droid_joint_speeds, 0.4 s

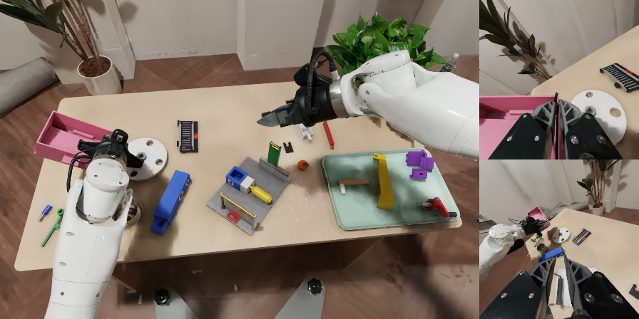R joints 17 -41 -27 -84 104 32 34, 513 -63 287, 20 80 -56, 75 -49 -44, 14. L joints 80 -66 -84 -100 11 47 -8, 578 319 156, 87 18 -46, -10 -86 -51, 3. Camera 83 16 816, 53 -2 -85, -5 -100 0

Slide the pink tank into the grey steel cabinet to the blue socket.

[0.01, -0.29, 0.15, 0.12, 0.06, 0.18, -0.10, 0.85, 0.05, 0.18, 0.22, -0.28, 0.16, 0.17, -0.06, 1.00]
